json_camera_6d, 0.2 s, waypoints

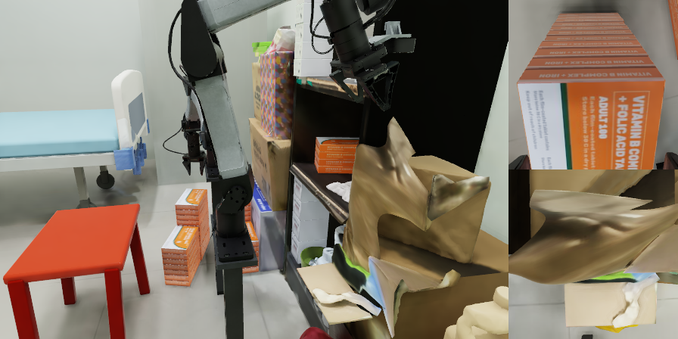R 223 -137 619, 45 81 38, 17 34 -93, 98. L -284 14 1565, 1 95 32, 100 1 -8, 56. Camera 913, 0 -94 -33
{"right": {"position": [0.223, -0.137, 0.619], "rotation": [0.878, -0.478, -0.012, 0.172, 0.338, -0.925], "gripper": 0.098}, "left": {"position": [-0.284, 0.014, 1.565], "rotation": [0.078, -0.318, 0.945, 0.997, 0.013, -0.077], "gripper": 0.056}}

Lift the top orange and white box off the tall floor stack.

{"right": {"position": [0.223, -0.137, 0.619], "rotation": [0.878, -0.478, -0.012, 0.172, 0.338, -0.925], "gripper": 0.098}, "left": {"position": [-0.283, 0.029, 1.588], "rotation": [0.077, -0.320, 0.944, 0.997, 0.014, -0.076], "gripper": 0.063}}
